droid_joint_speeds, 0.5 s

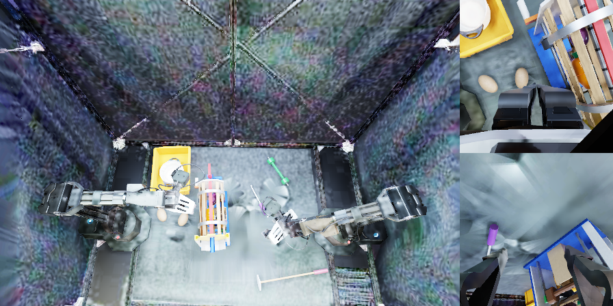R joints 10 -20 46 -24 40 71, -8 -153 121, 17 46 -87, -72 66 20, 65. L joints 1 -21 20 12 81 -72, 45 190 232, 20 -14 -97, -32 -94 7, 0. Camera -225 -6 1236, 45 2 -89, 2 -100 -1

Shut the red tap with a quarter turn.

[0.00, 0.00, 0.00, 0.00, 0.00, 0.00, 0.00, 0.30, 0.23, -0.38, -0.03, 0.17, 0.07, 1.00]
